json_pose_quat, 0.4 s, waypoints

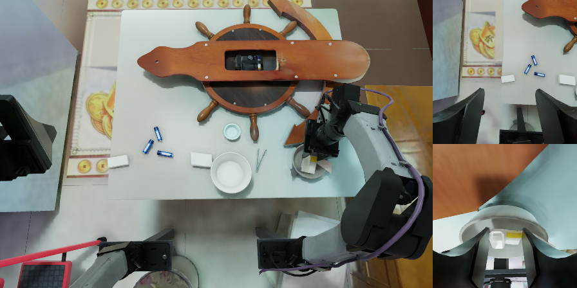R 287 -302 30, -1 1 -100, -20 -98 -1, 40. L 252 271 434, 79 6 -61, 2 -100 -8, 63. Camera 148 -1 768, 23 -1 -97, -1 -100 1
{"right": {"position": [0.287, -0.302, 0.030], "rotation": [0.004, -0.995, 0.100, 0.008], "gripper": 0.040}, "left": {"position": [0.252, 0.271, 0.434], "rotation": [0.038, -0.897, 0.009, -0.441], "gripper": 0.063}}

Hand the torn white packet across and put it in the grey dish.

{"right": {"position": [0.288, -0.303, 0.025], "rotation": [0.004, -0.995, 0.095, 0.004], "gripper": 0.000}, "left": {"position": [0.251, 0.270, 0.434], "rotation": [0.038, -0.899, 0.003, -0.437], "gripper": 0.064}}
